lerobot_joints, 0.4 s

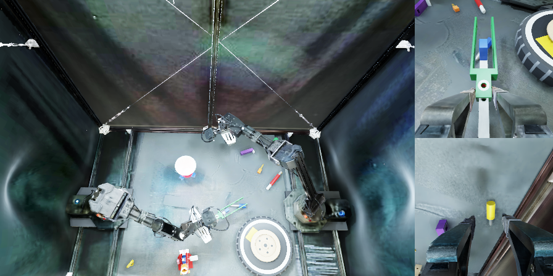R joints -43 40 -28 -4 80 -59, 361 -100 58, 1 -9 -100, 95 30 -1, 33. L joints -22 20 23 -101 -41 67, -51 -27 74, 39 -69 -61, -87 -50 0, 19. Camera -213 27 1238, 44 -1 -90, 1 -100 2
{"right_j1.pos": -43.0, "right_j2.pos": 39.7, "right_j3.pos": -27.8, "right_j4.pos": -3.5, "right_j5.pos": 80.4, "right_j6.pos": -58.7, "right_grip.pos": 52, "left_j1.pos": -21.7, "left_j2.pos": 19.8, "left_j3.pos": 22.6, "left_j4.pos": -101.2, "left_j5.pos": -40.6, "left_j6.pos": 66.8, "left_grip.pos": 30}

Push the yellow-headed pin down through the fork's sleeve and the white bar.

{"right_j1.pos": -43.4, "right_j2.pos": 40.0, "right_j3.pos": -26.8, "right_j4.pos": -3.6, "right_j5.pos": 78.8, "right_j6.pos": -59.1, "right_grip.pos": 51, "left_j1.pos": -21.7, "left_j2.pos": 19.8, "left_j3.pos": 22.6, "left_j4.pos": -101.2, "left_j5.pos": -40.6, "left_j6.pos": 66.8, "left_grip.pos": 0}
